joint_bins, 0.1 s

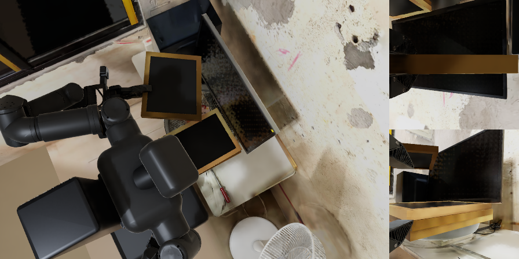R joints 66 -20 14 -105 -74 4 60, 58 -69 152, 76 65 5, 3 4 -100, 80. L joints 97 14 46 -132 117 34 -53, 134 346 359, 95 -31 1, -1 1 100, 27. Camera 107 -108 1475, 10 20 -98, 89 -46 0

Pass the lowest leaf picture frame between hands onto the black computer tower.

123 134 131 137 130 125 132 203 136 133 133 129 138 122 124 0
